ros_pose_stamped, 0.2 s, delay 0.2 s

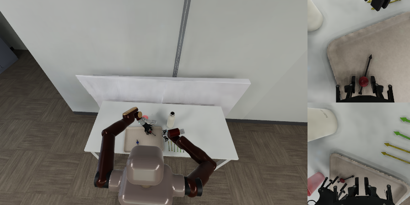R 431 -103 82, 32 21 -92, -88 -30 -37, 13. L 502 31 22, -15 -48 -86, -96 29 0, 35. Camera -118 -35 1232, 63 4 -77, 7 -100 1
right_pose: {position: {x: 0.4305, y: -0.1033, z: 0.0823}, orientation: {x: -0.804, y: 0.562, z: -0.071, w: 0.182}}
right_gripper: {position: 0.0127}
left_pose: {position: {x: 0.5019, y: 0.0312, z: 0.0217}, orientation: {x: 0.576, y: -0.775, z: 0.155, w: 0.210}}
left_gripper: {position: 0.0353}

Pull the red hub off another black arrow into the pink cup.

right_pose: {position: {x: 0.4305, y: -0.1032, z: 0.0824}, orientation: {x: -0.804, y: 0.561, z: -0.071, w: 0.182}}
right_gripper: {position: 0.0120}
left_pose: {position: {x: 0.5005, y: 0.0312, z: 0.0156}, orientation: {x: 0.576, y: -0.774, z: 0.154, w: 0.211}}
left_gripper: {position: 0.0360}
